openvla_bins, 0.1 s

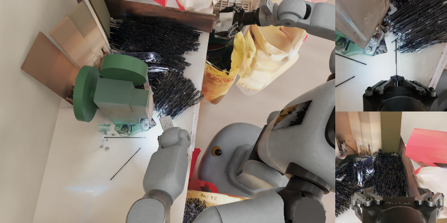R 200 -365 1182, -80 -6 60, 24 -94 23, 102. L -1 102 1215, -8 0 100, 95 -31 8, 3. Camera 1270, 0 -25 -97

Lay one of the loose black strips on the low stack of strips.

128 128 128 128 128 128 255 131 117 131 128 128 128 0
